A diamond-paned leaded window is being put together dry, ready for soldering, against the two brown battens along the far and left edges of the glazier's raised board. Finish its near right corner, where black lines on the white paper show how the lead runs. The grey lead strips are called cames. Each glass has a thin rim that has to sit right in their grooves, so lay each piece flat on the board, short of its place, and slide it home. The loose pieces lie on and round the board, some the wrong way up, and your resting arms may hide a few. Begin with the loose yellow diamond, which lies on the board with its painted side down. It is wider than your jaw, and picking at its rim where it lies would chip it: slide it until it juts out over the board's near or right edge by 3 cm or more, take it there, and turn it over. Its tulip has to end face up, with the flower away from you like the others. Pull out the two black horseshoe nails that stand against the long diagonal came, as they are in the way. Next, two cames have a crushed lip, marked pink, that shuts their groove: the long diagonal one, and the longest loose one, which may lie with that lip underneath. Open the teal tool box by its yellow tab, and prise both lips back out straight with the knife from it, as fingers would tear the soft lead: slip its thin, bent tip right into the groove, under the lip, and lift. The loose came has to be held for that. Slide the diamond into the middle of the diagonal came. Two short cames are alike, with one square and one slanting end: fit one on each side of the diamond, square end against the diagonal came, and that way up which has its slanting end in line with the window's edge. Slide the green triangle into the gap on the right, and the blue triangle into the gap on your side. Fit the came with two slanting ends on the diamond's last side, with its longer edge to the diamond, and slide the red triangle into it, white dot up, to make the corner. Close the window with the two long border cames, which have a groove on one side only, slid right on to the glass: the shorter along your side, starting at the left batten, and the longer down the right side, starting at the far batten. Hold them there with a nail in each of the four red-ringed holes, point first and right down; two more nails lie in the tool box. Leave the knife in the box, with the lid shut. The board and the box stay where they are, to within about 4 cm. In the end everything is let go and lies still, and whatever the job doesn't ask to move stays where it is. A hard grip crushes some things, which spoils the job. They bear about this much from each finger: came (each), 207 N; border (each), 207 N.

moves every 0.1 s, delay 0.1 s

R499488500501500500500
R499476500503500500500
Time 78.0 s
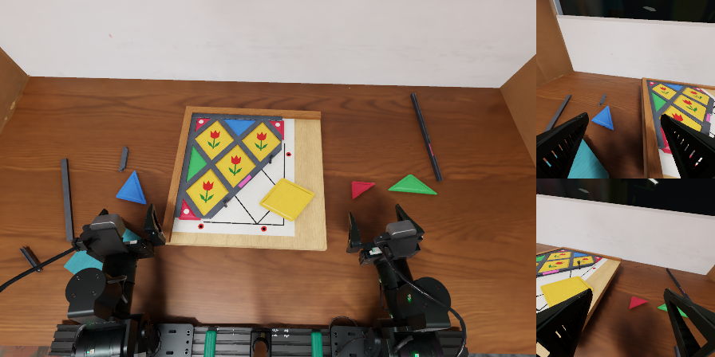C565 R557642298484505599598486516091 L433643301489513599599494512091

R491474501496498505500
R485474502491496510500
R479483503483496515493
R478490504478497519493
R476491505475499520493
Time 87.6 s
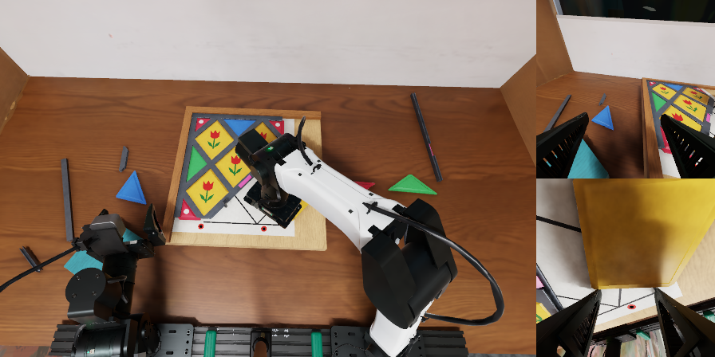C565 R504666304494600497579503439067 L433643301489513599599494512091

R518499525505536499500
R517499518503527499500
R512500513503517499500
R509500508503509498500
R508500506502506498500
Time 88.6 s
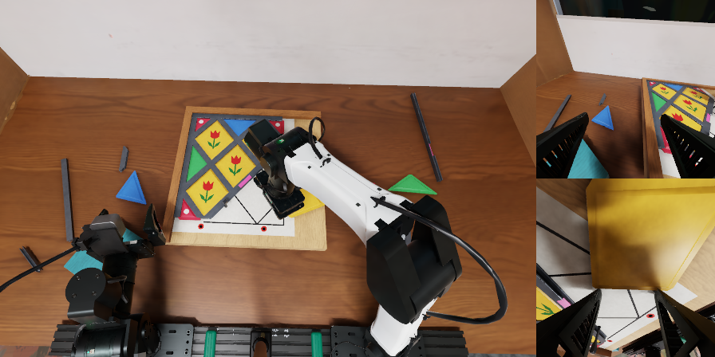C565 R507666312494600503553506415067 L433643301489513599599494512091

R504501500
R503501499
R502500498
R501500497
R501500498
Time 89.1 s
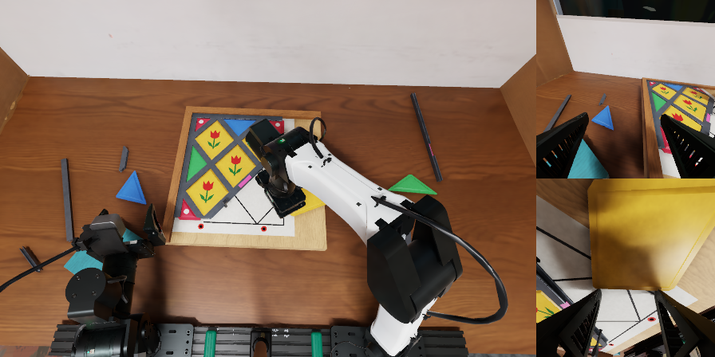C565 R508666313495600505552506415067 L433643301489513599599494512091

R500499498
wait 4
R498500496499500499500
R496500494498500498500
R496500495
R493500494498500498500
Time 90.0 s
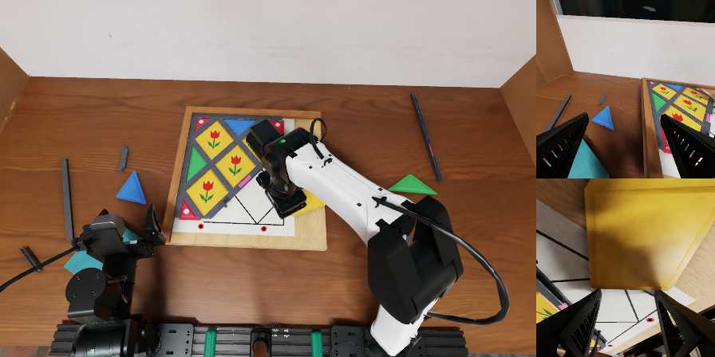C565 R508666312496600504552505415067 L433643301489513599599494512091

R491500493498500498500
R490500495
R488499498
R489499500
R489499501
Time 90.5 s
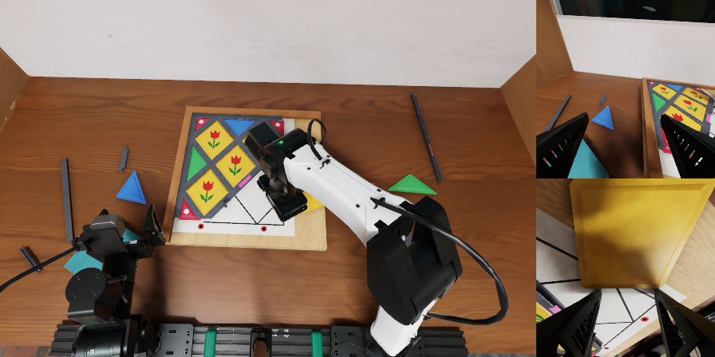C565 R509666310499600502552502414067 L433643301489513599599494512091

R489500501
R488499500
R490501500
R494502500
R497503500
